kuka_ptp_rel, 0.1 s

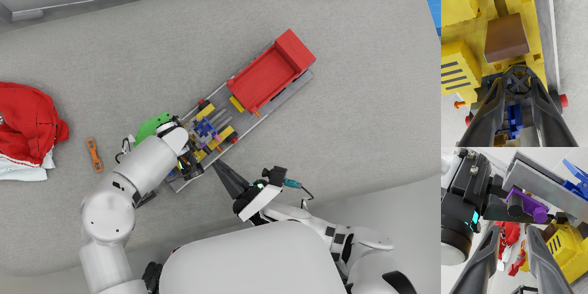R joints -15 -23 61 -3 81 -1 -36, 247 -11 118, 88 47 1, 25 -43 -87, 19. L joints -83 14 -106 31 110 17 -53, 322 60 73, 12 -6 -99, 96 24 11, 19. Camera 204 9 1023, 9 -3 -100, -22 -97 1

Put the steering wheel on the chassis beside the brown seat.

R: GRIP(20.1)
L: PTP_REL {A1 0.16, A2 -0.35, A3 -0.04, A4 0.74, A5 0.07, A6 0.33, A7 0.21}
L: GRIP(0.0)
